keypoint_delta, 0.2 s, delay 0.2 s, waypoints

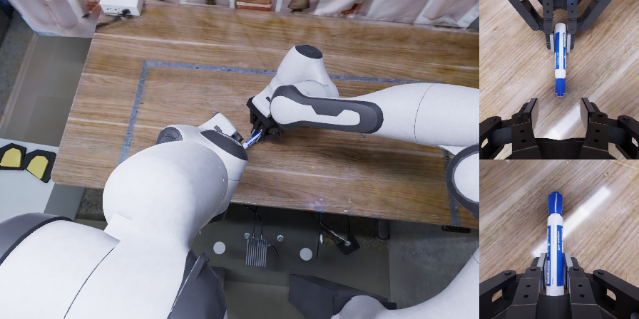R 59 903 365, -32 90 -28, -64 1 77, 17. L -28 841 294, 33 90 29, 65 1 -76, 45. Camera 934, 0 95 30, 100 0 0

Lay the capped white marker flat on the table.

R500507500518500480483501523 L482478485496500500502502493
